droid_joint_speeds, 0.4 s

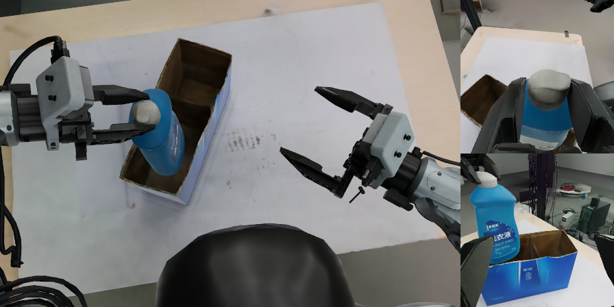R joints 2 -57 -18 -47 64 22 24, 242 -85 325, 61 79 -9, 79 -61 -1, 81. L joints -55 74 -13 -4 -55 38 -75, 272 106 335, 8 -92 -39, -99 -10 3, 32. Camera 107 21 798, 22 -2 -97, -11 -99 0

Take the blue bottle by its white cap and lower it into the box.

[0.00, 0.00, 0.00, 0.00, 0.00, 0.00, 0.00, 0.00, 0.40, -0.08, -0.17, 0.04, 0.10, -0.53, 0.13, 1.00]
